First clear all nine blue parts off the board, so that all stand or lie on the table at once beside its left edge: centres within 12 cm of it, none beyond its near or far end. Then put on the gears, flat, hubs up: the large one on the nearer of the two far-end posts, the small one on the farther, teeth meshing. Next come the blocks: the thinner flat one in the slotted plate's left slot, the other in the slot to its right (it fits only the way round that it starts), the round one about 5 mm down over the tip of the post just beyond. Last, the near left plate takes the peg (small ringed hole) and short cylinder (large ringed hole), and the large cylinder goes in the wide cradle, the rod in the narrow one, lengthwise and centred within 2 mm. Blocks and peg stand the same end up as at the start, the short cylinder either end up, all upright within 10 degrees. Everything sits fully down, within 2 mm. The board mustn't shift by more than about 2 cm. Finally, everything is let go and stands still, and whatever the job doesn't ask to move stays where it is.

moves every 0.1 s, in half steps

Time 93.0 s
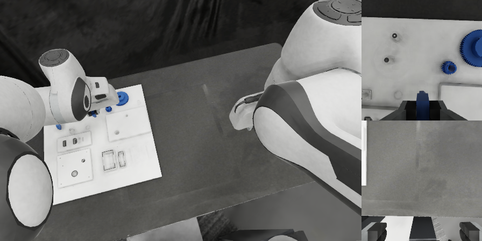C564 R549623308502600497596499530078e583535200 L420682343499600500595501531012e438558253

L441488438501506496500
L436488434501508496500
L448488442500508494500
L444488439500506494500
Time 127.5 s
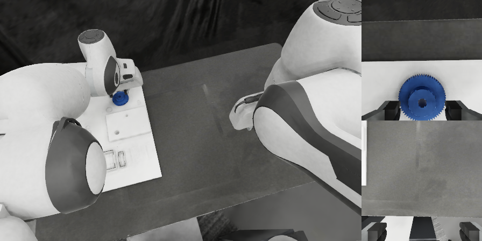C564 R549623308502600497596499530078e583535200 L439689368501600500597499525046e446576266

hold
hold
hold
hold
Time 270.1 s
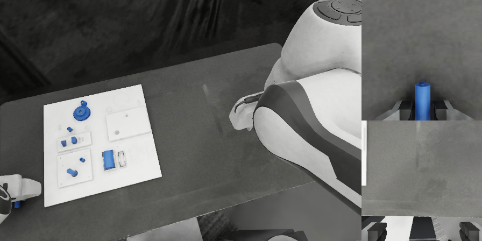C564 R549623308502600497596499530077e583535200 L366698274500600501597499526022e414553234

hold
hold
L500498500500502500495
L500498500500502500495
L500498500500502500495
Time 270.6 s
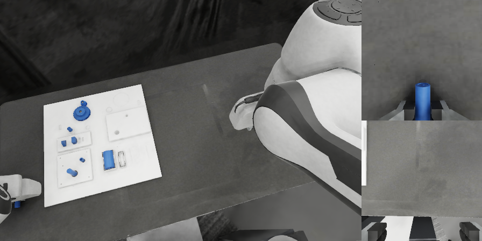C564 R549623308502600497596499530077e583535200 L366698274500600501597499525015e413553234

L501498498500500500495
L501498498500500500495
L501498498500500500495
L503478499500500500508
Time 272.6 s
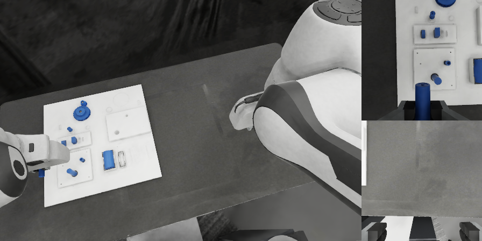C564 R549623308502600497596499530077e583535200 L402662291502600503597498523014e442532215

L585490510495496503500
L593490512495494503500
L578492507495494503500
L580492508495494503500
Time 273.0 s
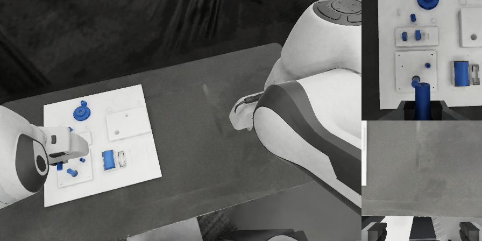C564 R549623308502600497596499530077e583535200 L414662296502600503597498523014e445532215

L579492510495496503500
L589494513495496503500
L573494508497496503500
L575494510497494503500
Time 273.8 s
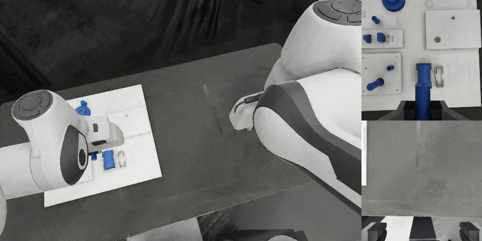C564 R549623308502600497596499530077e583535200 L437661303502600503597497523014e450532216

L570514523496496505500
L577524528494494504500
L558552522495494503500
L535578514495494503500
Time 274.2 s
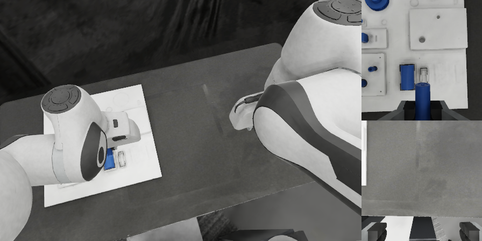C564 R549623308502600497596499530077e583535200 L447664305502600502597498523014e451534220

L512600508497494501500
L500586506
L496586505
L497578508
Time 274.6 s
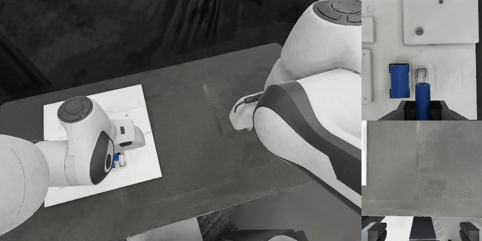C564 R549623308502600497596499530077e583535200 L447676305503600501597497524014e448538230

L499570508
L501560509
L501552509
L502544507
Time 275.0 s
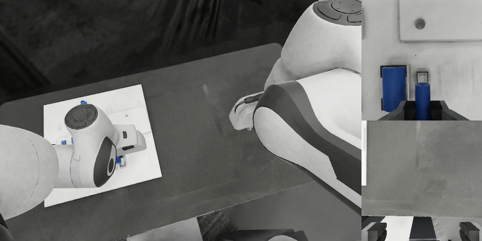C564 R549623308502600497596499530077e583535200 L447684306503600500597497524014e446542237

L500538506
L500532506
L501530504
L501524504
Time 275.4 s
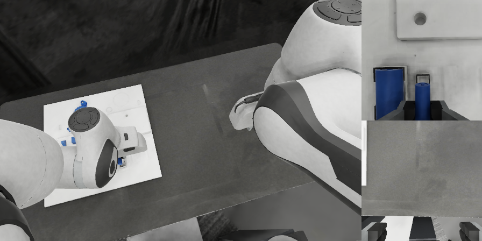C564 R549623308502600497596499530077e583535200 L447688306503600500597497524014e446545240

L501524504
L501524504
L501522504
L501518503
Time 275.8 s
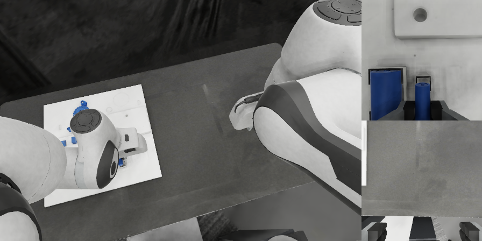C564 R549623308502600497596499530077e583535200 L447690306503600500597497524014e446546242

L503514503
L501510503
L501506504503498505500
L501506504503498505500
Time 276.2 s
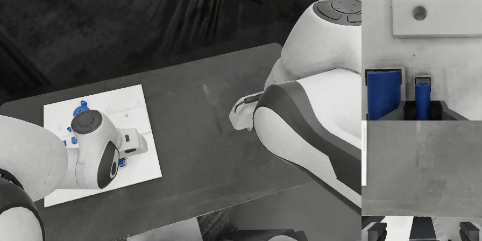C564 R549623308502600497596499530077e583535200 L447691306502600500597498524014e446547243

L501506503503496505500
L502506501
L502504501
hold
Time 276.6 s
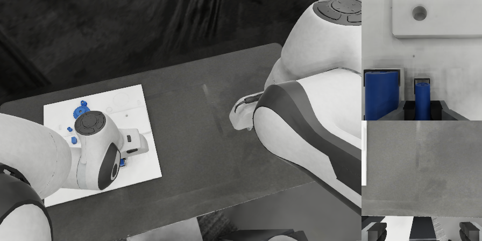C564 R549623308502600497596499530077e583535200 L448692306501600501597499525014e447547244

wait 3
L500502500
L502504501
L502506501
L500508500
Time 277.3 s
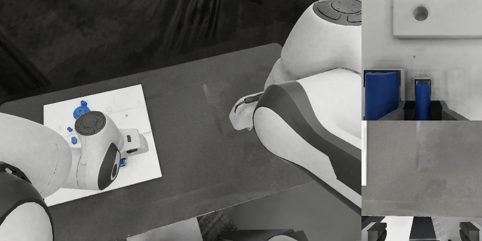C564 R549623308502600497596499530077e583535200 L447692306500600501597499526014e447547244

L500508500
L500508500
L502506501
hold
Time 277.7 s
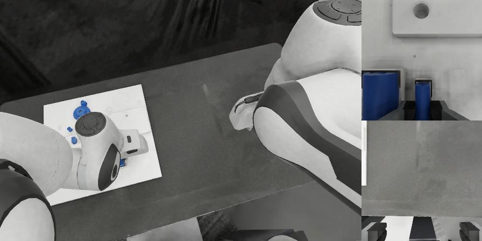C564 R549623308502600497596499530077e583535200 L447693306501600501597499526014e447548245

hold
hold
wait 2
L500500500498500499514
L500500500498500499507
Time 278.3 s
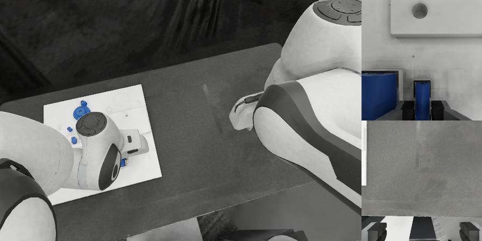C564 R549623308502600497596499530077e583535200 L448693307501600502597499525020e447548245

hold
L492500499
L494500498
hold
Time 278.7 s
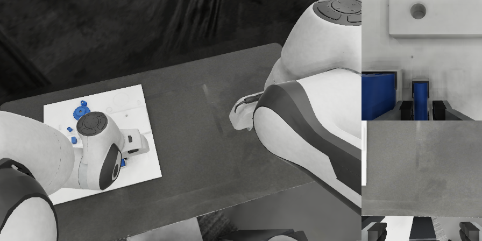C564 R549623308502600497596499530077e583535200 L448693307501600502597499526020e447548245

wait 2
L497482497
L496464494
L495426496
L495390496
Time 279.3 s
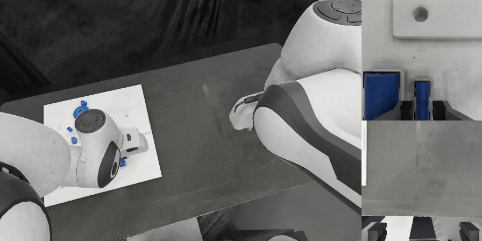C564 R549623308502600497596499530077e583535200 L447690307501600500596499527020e446546242

L492352499
L495330496
L482326496502506501500
L470330494502506501500
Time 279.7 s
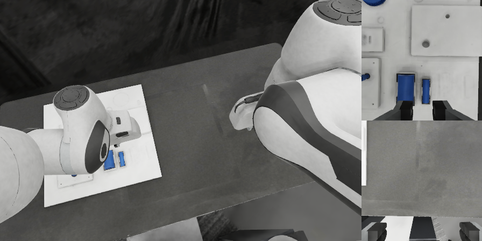C564 R549623308502600497596499530077e583535200 L443669310500600500596500528020e448537229

L453374497503506499540
L447418501501506498540
L449458506501506498540
L465484505499506497523
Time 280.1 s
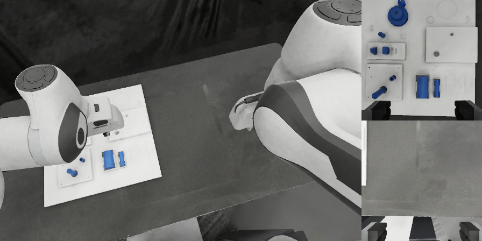C564 R549623308502600497596499530077e583535200 L434656311499600502596500527070e449533219

L474496508499504497512
L482500511499504497500
L485502512499506496500
L488502511499506496500
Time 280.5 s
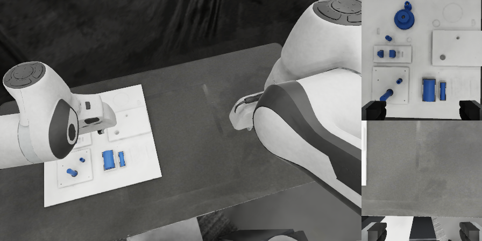C564 R549623308502600497596499530077e583535200 L430655313499600501596500527075e448533220

L488502511499506497500
L491500508499504497500
L493502508499504497500
L493504508499506497500
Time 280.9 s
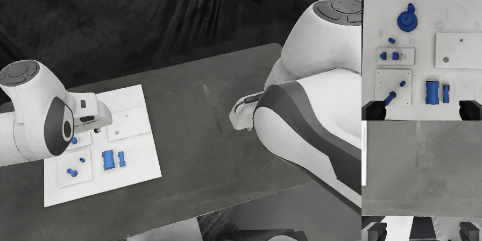C564 R549623308502600497596499530077e583535200 L427656314499600501596500528075e447534221

L496504507499506497500
L501504504499506497500
L505502504499506497500
L508500503499506497500
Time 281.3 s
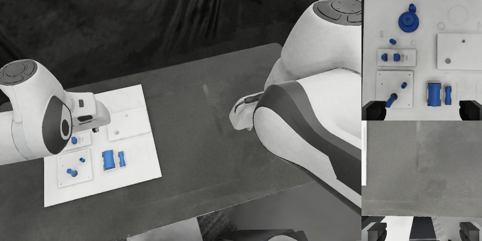C564 R549623308502600497596499530077e583535200 L426656314500600501596500527075e446534222

L508500501499506497500
L508498501
L508498501
L508500501
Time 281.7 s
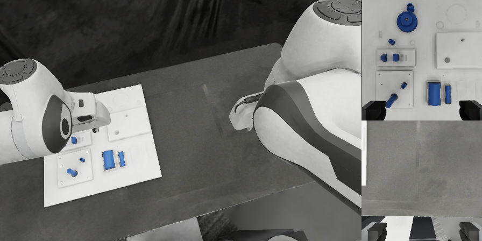C564 R549623308502600497596499530077e583535200 L426656314500600501597500525075e446534222

L508500501
L506500502
hold
hold
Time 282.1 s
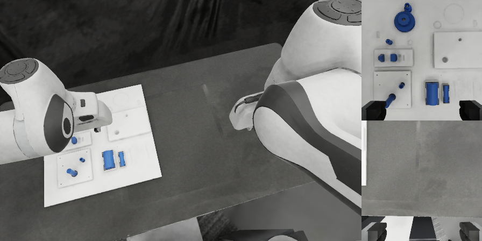C564 R549623308502600497596499530077e583535200 L427656315501600501597499525075e446534222

hold
hold
hold
hold
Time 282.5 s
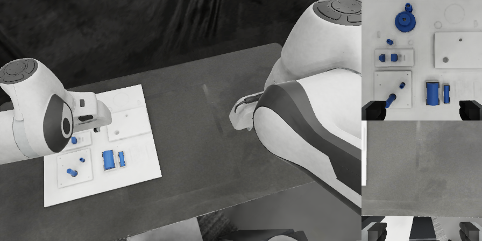C564 R549623308502600497596499530077e583535200 L427656314501600501597499525075e446534222

hold
hold
hold
hold
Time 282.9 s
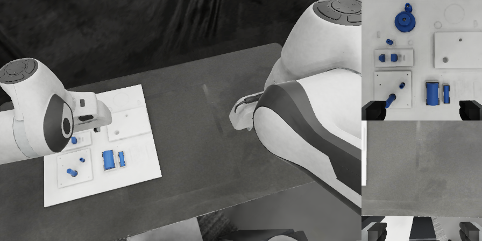C564 R549623308502600497596499530077e583535200 L427656315501600501597499525075e446534222

hold
hold
hold
hold
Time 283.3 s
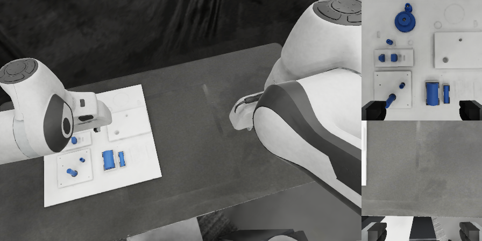C564 R549623308502600497596499530077e583535200 L427656315501600500597499525075e446534222

hold
hold
hold
hold
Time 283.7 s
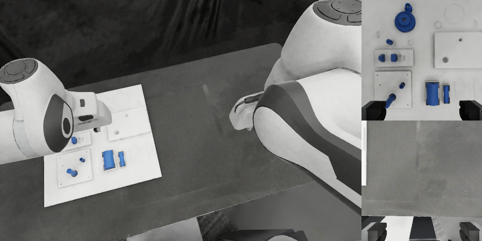C564 R549623308502600497596499530077e583535200 L427656315501600500597499525075e446534222

done
